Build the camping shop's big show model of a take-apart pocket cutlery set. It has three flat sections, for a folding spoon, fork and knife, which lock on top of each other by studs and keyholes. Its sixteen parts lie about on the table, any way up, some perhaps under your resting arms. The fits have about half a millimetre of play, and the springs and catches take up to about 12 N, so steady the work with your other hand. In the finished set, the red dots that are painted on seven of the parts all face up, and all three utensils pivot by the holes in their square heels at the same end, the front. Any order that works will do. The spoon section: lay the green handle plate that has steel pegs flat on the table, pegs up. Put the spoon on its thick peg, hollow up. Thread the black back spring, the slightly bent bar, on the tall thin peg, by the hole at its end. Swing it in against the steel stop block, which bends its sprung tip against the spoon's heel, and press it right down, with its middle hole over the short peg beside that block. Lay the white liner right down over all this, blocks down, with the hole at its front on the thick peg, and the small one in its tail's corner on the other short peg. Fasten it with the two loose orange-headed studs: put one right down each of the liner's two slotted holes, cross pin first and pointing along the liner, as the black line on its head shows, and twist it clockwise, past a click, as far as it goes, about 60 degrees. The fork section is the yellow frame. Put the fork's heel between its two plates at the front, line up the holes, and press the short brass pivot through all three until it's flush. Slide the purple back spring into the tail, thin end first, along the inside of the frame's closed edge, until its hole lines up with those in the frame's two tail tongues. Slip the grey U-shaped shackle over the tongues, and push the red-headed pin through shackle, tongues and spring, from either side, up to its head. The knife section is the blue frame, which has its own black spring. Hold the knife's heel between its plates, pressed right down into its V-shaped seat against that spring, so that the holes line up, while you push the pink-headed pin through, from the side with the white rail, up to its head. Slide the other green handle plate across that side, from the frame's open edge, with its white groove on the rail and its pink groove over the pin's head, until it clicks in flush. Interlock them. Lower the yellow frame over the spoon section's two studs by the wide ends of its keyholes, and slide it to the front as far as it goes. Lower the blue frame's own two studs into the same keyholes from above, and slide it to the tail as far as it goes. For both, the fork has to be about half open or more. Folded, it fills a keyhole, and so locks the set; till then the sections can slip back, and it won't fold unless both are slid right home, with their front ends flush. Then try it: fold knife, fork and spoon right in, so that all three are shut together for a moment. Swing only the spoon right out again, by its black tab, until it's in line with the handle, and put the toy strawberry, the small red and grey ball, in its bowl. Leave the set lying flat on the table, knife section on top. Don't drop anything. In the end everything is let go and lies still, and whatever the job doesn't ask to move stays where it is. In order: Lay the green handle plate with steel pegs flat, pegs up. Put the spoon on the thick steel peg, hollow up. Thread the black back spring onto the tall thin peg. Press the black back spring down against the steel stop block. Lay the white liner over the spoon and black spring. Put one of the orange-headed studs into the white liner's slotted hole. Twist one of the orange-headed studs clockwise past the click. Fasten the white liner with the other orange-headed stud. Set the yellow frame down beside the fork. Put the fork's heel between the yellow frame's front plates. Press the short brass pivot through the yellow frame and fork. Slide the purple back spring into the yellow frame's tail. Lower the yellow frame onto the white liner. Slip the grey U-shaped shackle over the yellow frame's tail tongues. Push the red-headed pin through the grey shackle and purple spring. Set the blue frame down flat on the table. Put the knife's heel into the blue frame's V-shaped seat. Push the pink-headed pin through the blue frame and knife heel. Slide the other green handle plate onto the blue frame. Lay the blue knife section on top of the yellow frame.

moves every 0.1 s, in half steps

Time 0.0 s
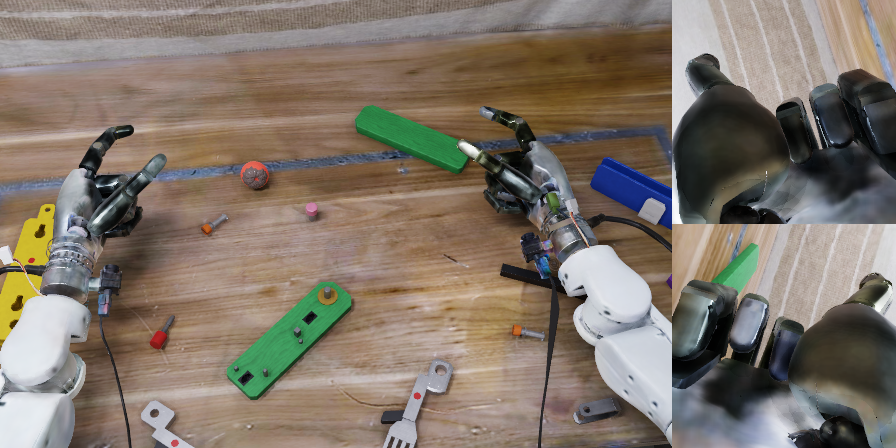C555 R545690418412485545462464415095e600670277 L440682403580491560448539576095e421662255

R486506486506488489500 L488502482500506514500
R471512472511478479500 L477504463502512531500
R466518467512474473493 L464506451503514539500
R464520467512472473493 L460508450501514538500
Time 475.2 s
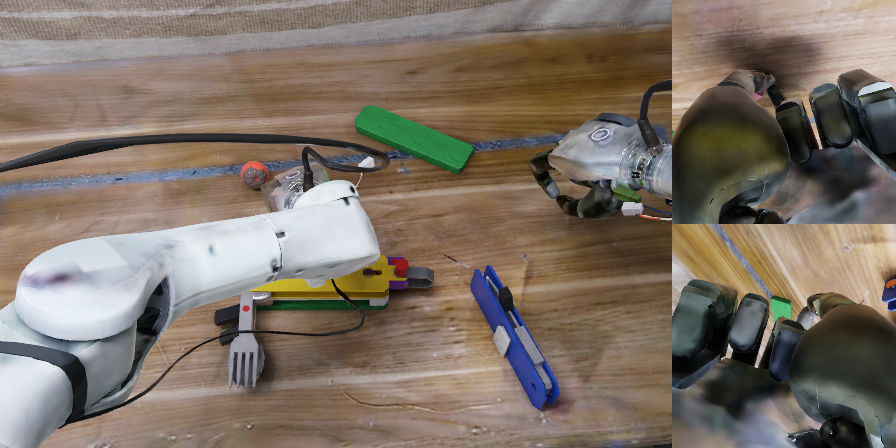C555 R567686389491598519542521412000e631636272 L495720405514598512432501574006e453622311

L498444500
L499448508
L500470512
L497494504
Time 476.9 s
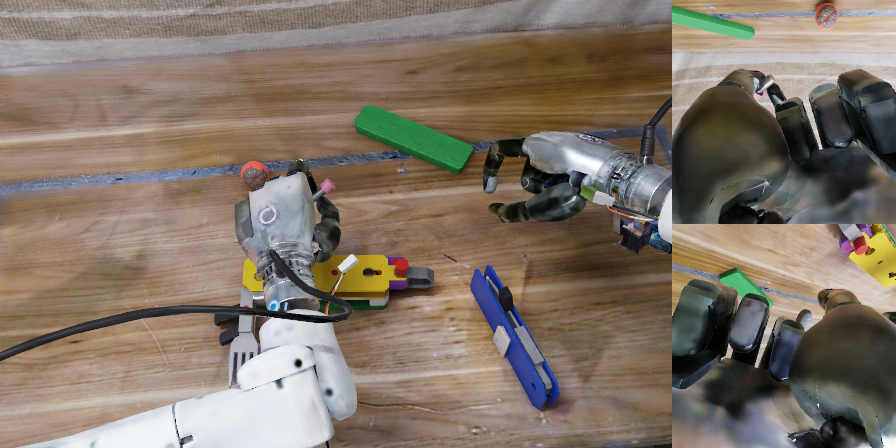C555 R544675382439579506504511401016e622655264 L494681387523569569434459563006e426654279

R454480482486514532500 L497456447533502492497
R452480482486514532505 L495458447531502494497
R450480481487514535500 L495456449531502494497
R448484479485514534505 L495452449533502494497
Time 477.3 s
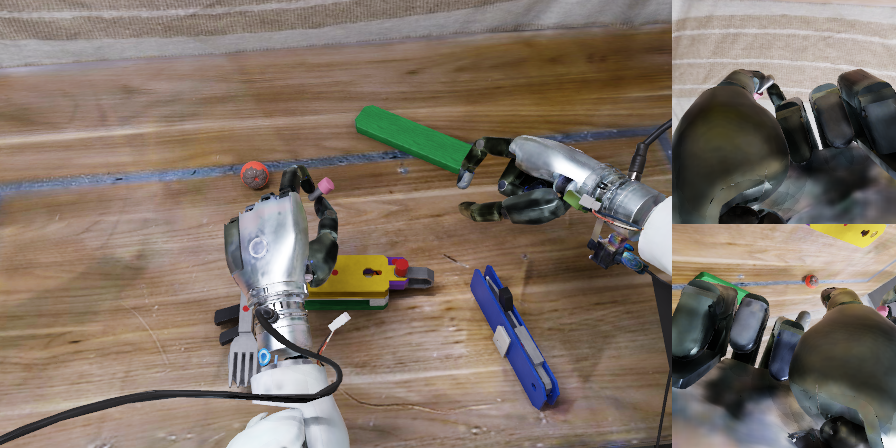C555 R535671379422563507492501400021e615663261 L493669378527548584433447552006e425661265

R450486479484514532500 L494454451533502494497
R448482479486514532500 L494480469517500496497
R447482477485514534500 L494506487
R447484477485514534500 L496504497e516516468
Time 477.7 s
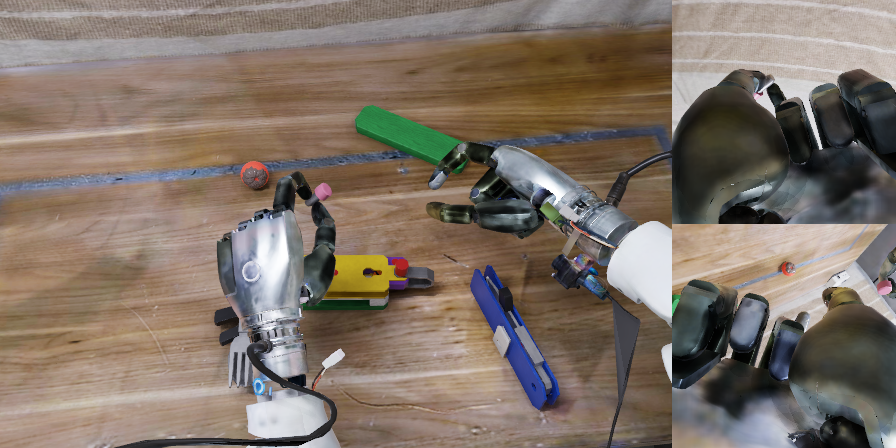C555 R526667376411544511482488402024e606671256 L493664373528538588433442546006e426664256

R448484479485514534500 Le519518464
R447482477485514534500 L496508497
R447482477485514534500e443526470 L496506499
R449484477486512532500e445522473 L500498500
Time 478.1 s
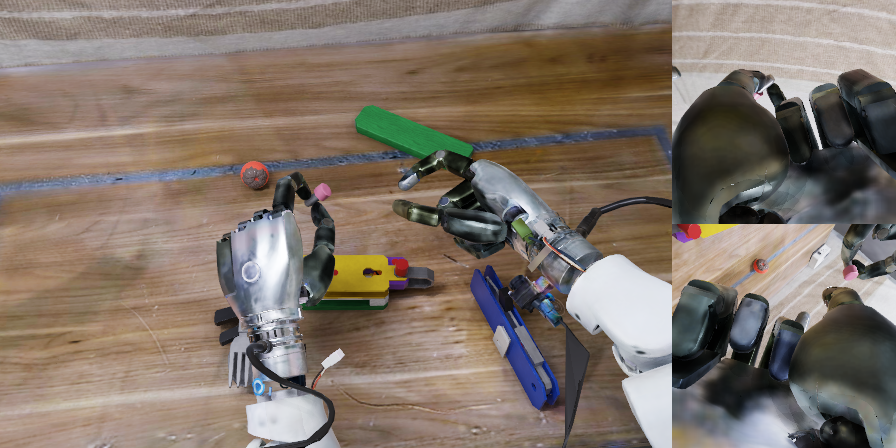C555 R517662373404522518476474407024e594677250 L493665373528538588432443546006e428666252

R456488480486510526500 Le518512470
R464492483491506521500 Le523516463
R469494492494504511500 L496508497
R472502496495502505500 L496506499
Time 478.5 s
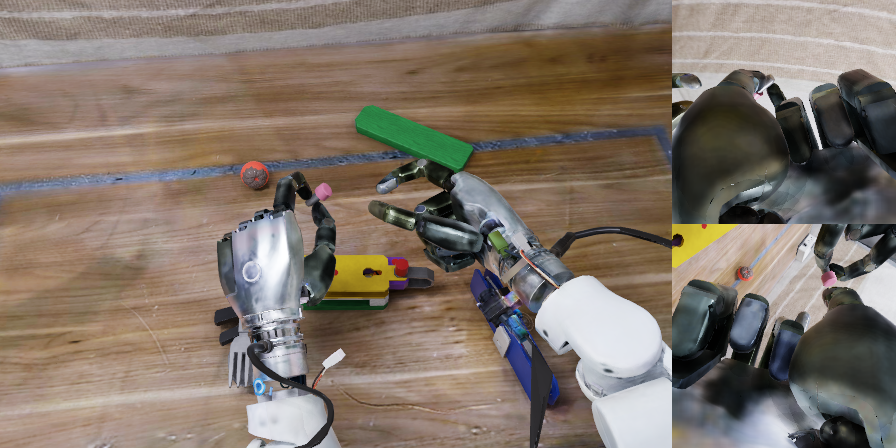C555 R511661371403512522475465410024e586680247 L493665373528538588432443546006e431668248

R474498499
R478500497499500504500 Le517508476
R480502499 Le520510470
R480504499497500504500 L496504497
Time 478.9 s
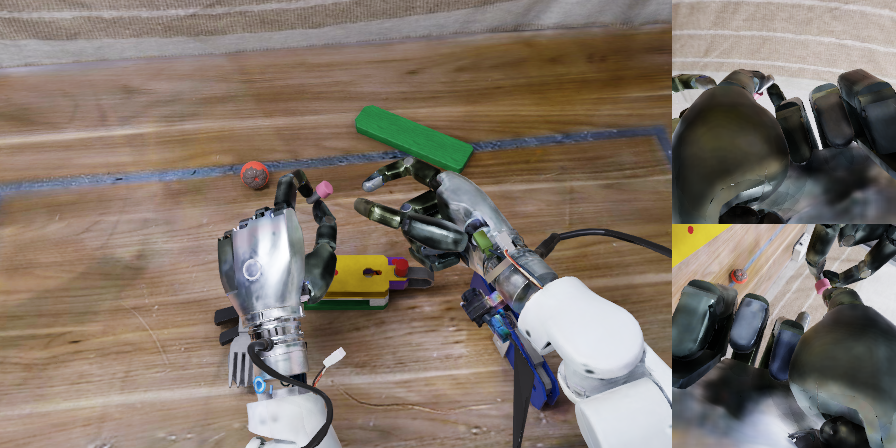C555 R507660371403510523475464410024e584680248 L493664373528538588432443546006e433669245

R482504500 L496504497
R486502498
R492504499
R494504499 Le510504489
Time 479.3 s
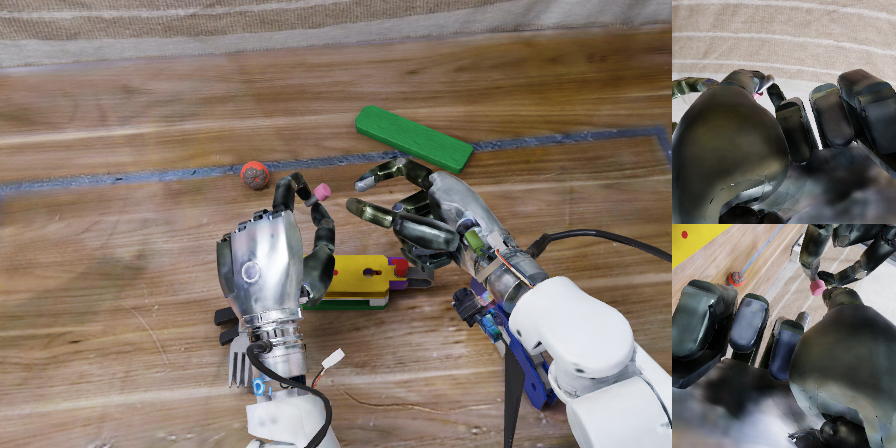C555 R505660371403509523475464410024e582681248 L493665373528538588432443546006e434669244

R496504499 Le510504489
R496504497
R498504500
R498504500
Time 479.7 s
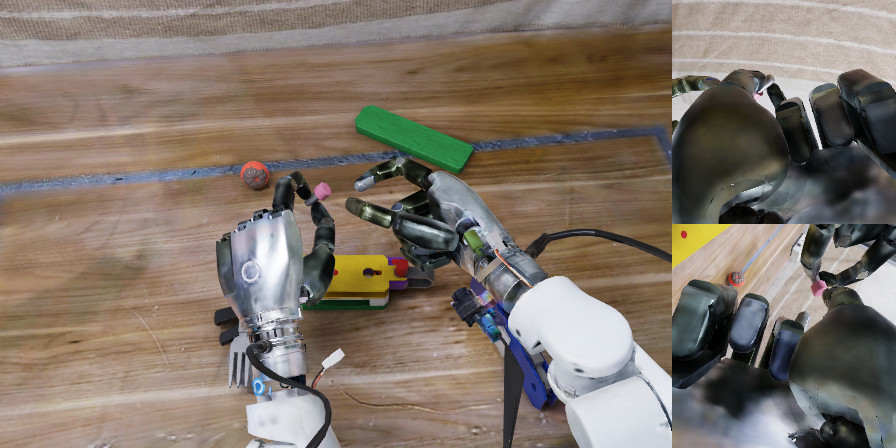C555 R505660371403509523475464410024e582681249 L493665372528538588432443546006e435670243

R498504498
R498504498
R498504498
R498504498
R498504498
R498504500
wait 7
R483500504498500502500
R473500508
R475500505498500502500
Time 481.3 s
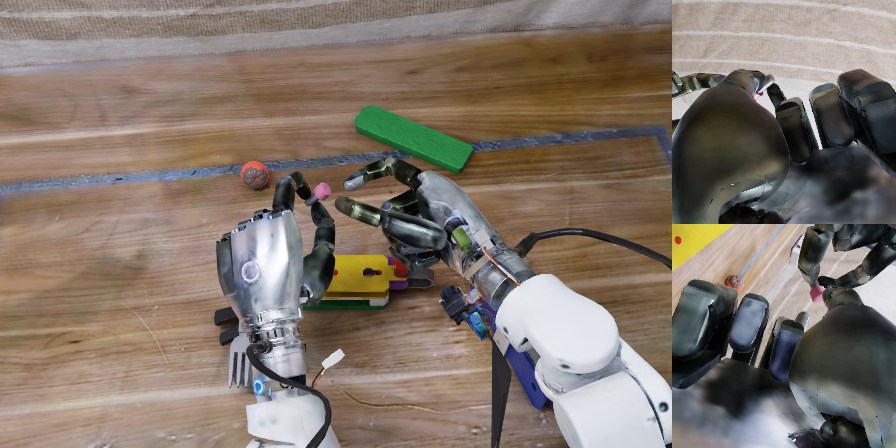C555 R503661372403509523476462411024e581681250 L493665372528538588432443546006e435670243

R481502506
R481502506498500502500
R481502506
R483502506498500502500
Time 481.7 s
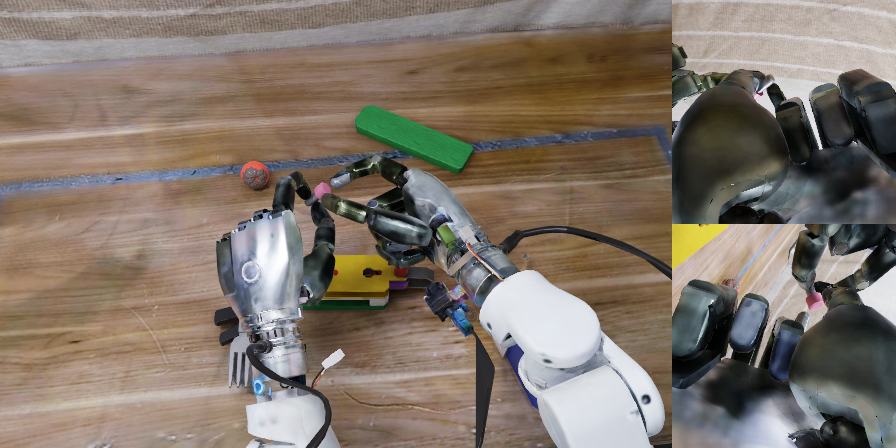C555 R499661373403508523476461411024e578682252 L493665372528538588432443546006e435670243

R489502505
R490500503
R488502502
R488502502
